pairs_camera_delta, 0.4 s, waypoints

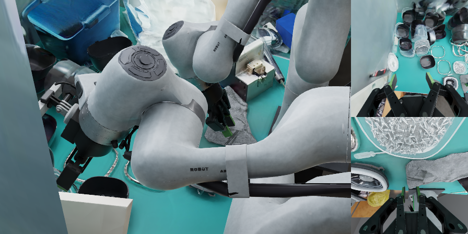R 147 30 1625, 45 72 53, 27 -67 69, 35. L -193 97 1093, -44 51 74, 35 -66 66, 88. Camera 1222, 0 -71 -70

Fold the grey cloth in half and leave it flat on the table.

R: position x=+2 y=+30 z=+24 rotation rx=+0.1 ry=+0.7 rz=+0.1 grip=+1
